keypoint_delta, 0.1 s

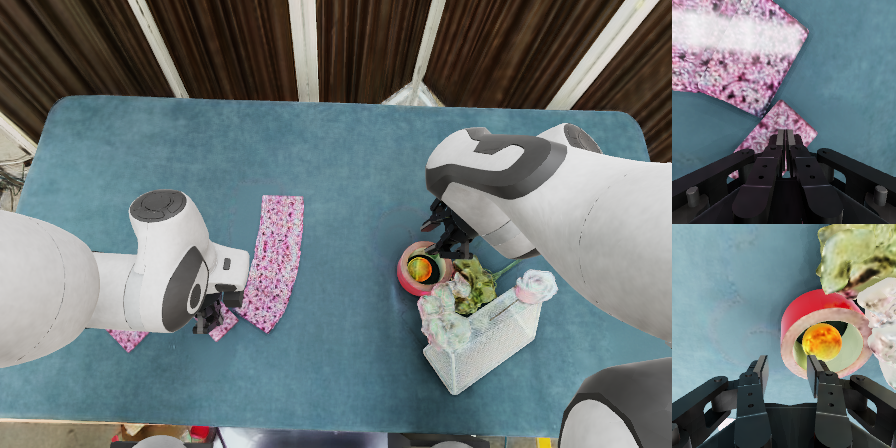R 187 757 260, -37 93 -4, 10 0 -99, 35. L -214 822 123, 2 96 -29, -1 -29 -96, 1. Camera 846, 1 94 35, 100 -1 0

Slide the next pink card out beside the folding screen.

R500500500500500500500500500 L469516522495502505495499496
